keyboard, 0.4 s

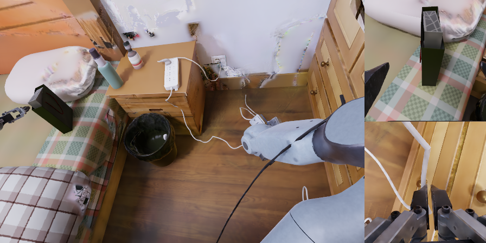R 260 794 390, 60 73 33, 70 -68 21, 5. L -783 459 468, -29 53 80, 94 0 34, 101. Camera 1186, -21 81 55, 97 26 0

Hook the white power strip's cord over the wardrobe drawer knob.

R> d19 r34 s11 i10 e13 l3 x5 L> x1
